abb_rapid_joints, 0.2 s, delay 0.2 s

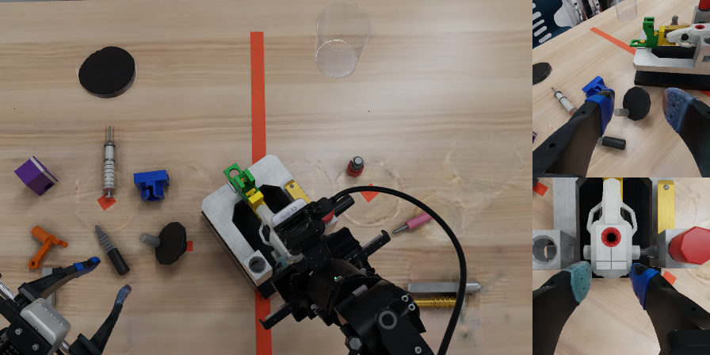R joints -2 20 -31 103 13 0 -55, 261 -47 89, 48 31 -82, 55 -84 1, 32. L joints -2 -68 66 89 -40 5 -44, 236 162 145, 73 -64 -24, -68 -72 -14, 38. Camera 129 -4 816, 30 -1 -95, -4 -100 0
T_ROB_R: MoveAbsJ [-2.4,20.2,-31.1,103.4,13.4,0.2,-55.4], vmax, fine, tool0;
T_ROB_R: g_MoveTo 31.8;
T_ROB_L: MoveAbsJ [-1.8,-68.0,66.4,89.5,-39.7,4.9,-44.3], vmax, fine, tool0;
T_ROB_L: g_MoveTo 37.8;

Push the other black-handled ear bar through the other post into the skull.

T_ROB_R: g_MoveTo 0.0;
T_ROB_L: MoveAbsJ [3.4,-61.9,65.8,93.2,-49.8,18.5,-38.5], vmax, fine, tool0;
T_ROB_L: g_MoveTo 37.2;
